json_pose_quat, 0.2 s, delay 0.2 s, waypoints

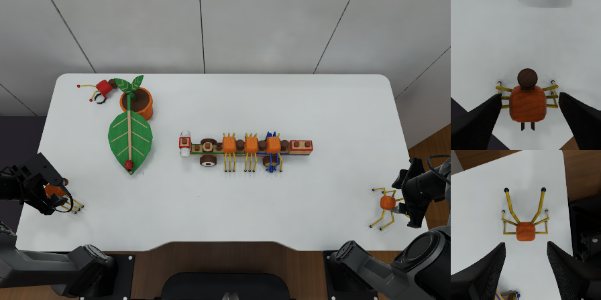R 156 -448 135, 1 1 -100, -96 28 -1, 58. L 202 455 82, 18 -20 -96, -71 -70 1, 76. Camera -1 -1 854, 38 -1 -93, -2 -100 1
{"right": {"position": [0.156, -0.448, 0.135], "rotation": [0.007, -0.601, 0.799, 0.001], "gripper": 0.058}, "left": {"position": [0.202, 0.455, 0.082], "rotation": [0.057, 0.915, -0.380, 0.123], "gripper": 0.076}}

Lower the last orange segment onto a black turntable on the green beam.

{"right": {"position": [0.156, -0.447, 0.134], "rotation": [0.005, -0.603, 0.798, 0.004]}, "left": {"rotation": [0.055, 0.913, -0.384, 0.124], "gripper": 0.019}}
